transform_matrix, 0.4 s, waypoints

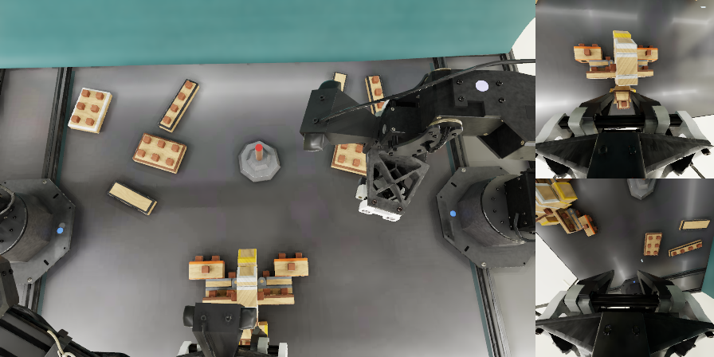R 28 -174 224, -1 -1 -100, 95 -32 -1, 50. L -191 26 95, 42 -15 -89, -3 -99 15, 30. Camera -120 -7 704, 29 -2 -96, -3 -100 1
right matrix: 0.322 0.947 -0.013 0.028 0.947 -0.322 -0.008 -0.174 -0.012 -0.010 -1.000 0.224; gripper: 0.050
left matrix: 0.906 -0.031 0.423 -0.191 0.037 -0.988 -0.152 0.026 0.422 0.153 -0.893 0.095; gripper: 0.030

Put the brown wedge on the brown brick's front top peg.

right matrix: 0.320 0.947 -0.014 0.028 0.947 -0.320 -0.007 -0.174 -0.011 -0.011 -1.000 0.224
left matrix: 0.904 -0.013 0.427 -0.181 0.057 -0.987 -0.150 0.016 0.423 0.160 -0.892 0.097; gripper: 0.000
